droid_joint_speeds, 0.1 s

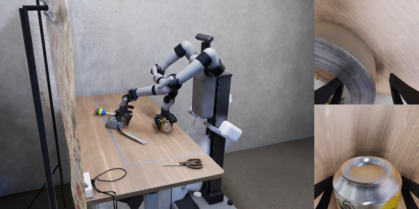R joints -49 18 -89 -114 -5 78 -45, 277 35 26, 0 -2 -100, 98 21 -1, 89. L joints -48 -14 -55 -43 -48 -1 -71, 521 -119 31, 5 -4 -100, -70 71 -6, 62. Camera 919 1635 818, -32 -88 -34, -94 34 0

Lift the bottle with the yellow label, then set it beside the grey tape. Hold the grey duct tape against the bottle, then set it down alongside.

[0.00, 0.00, 0.00, 0.01, 0.01, 0.00, 0.01, 0.00, 0.00, 0.00, 0.00, 0.01, 0.00, -0.01, 0.00, 0.31]
